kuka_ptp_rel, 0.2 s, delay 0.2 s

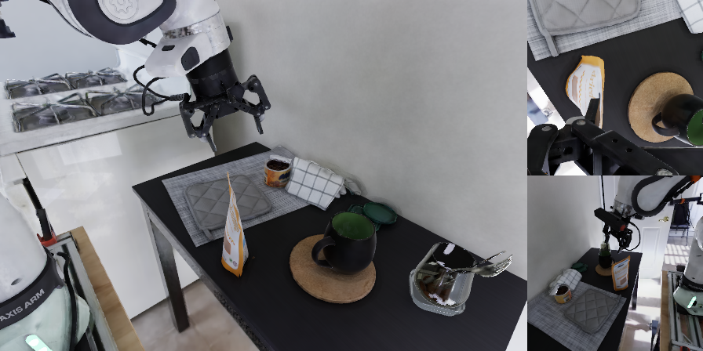R joints -6 -39 7 -167 4 147 112, 388 -10 270, 31 -3 -95, 85 -43 30, 89. Camera 101 -424 508, 55 65 -53, 77 -64 1

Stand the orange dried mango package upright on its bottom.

END
